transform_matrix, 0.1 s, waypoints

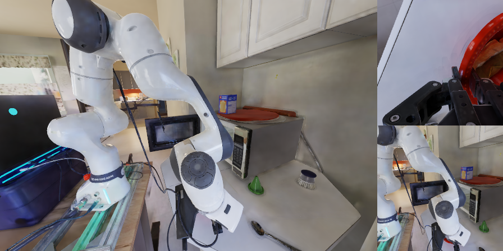R 430 -185 45, 26 39 -88, 0 91 41, 18. Camera 298 -511 493, 13 95 -28, 99 -15 -4
matrix: -0.966 0.004 0.257 0.430 0.108 0.913 0.393 -0.185 -0.233 0.408 -0.883 0.045; gripper: 0.018

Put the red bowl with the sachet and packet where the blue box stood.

matrix: -0.967 0.004 0.255 0.429 0.106 0.914 0.392 -0.185 -0.231 0.406 -0.884 0.045; gripper: 0.043
